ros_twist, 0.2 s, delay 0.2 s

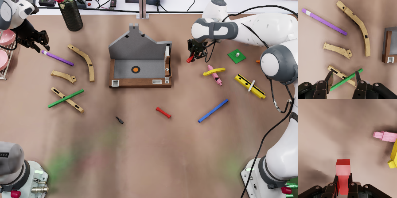R 607 -260 62, -13 17 -98, -84 -54 2, 18. L 517 458 261, 0 -25 -97, 2 -97 25, 44. Camera -188 0 1147, 45 -2 -89, -1 -100 1

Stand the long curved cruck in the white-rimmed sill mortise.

right_twist: {linear: {x: 0.002, y: 0.000, z: -0.035}, angular: {x: 0.00, y: -0.01, z: -0.01}}
right_gripper: {position: 0.000}
left_twist: {linear: {x: 0.000, y: 0.000, z: 0.000}, angular: {x: 0.00, y: 0.00, z: 0.00}}
left_gripper: {position: 0.044}
